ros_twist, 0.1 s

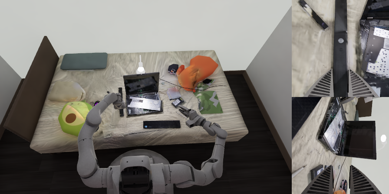R 579 -373 156, 77 55 -34, 27 20 94, 39. L 685 156 21, 31 2 -95, 9 -100 1, 34. Camera -137 -35 1422, 56 -3 -83, -5 -100 0

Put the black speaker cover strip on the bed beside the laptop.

right_twist: {linear: {x: 0.000, y: 0.000, z: 0.000}, angular: {x: 0.00, y: 0.00, z: 0.00}}
right_gripper: {position: 0.040}
left_twist: {linear: {x: 0.000, y: 0.000, z: 0.000}, angular: {x: 0.00, y: 0.00, z: 0.00}}
left_gripper: {position: 0.025}
